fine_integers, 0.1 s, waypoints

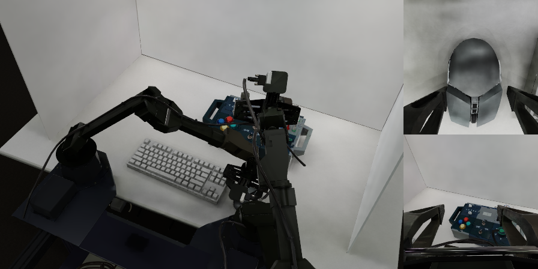R 190 -213 446, 87 37 -32, 36 -93 -10, 71. L 183 -204 25, -1 3 -100, 2 100 3, 71. Camera -527 -370 1080, 62 28 -73, 41 -91 0
18974,-21272,44610,-23063,-3415,-16270,7120,18330,-20395,2489,-327,-31314,-468,7057

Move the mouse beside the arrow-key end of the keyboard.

18953,-21266,44565,-23074,-3435,-16275,7120,18559,-20954,8232,-324,-31423,-67,7120
